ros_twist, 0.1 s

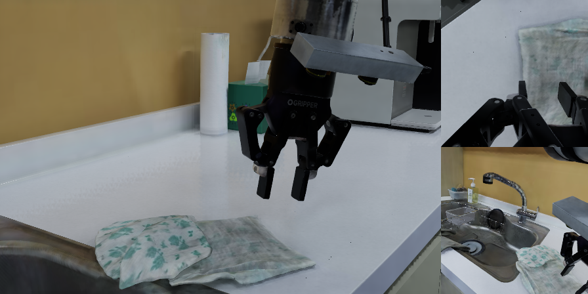R 367 -227 74, 9 14 -99, 55 82 16, 41. Camera 56 334 281, 56 -79 -24, -81 -58 0

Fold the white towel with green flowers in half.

twist: {linear: {x: -0.009, y: -0.012, z: -0.028}, angular: {x: 0.05, y: -0.02, z: -0.05}}
gripper: {position: 0.042}
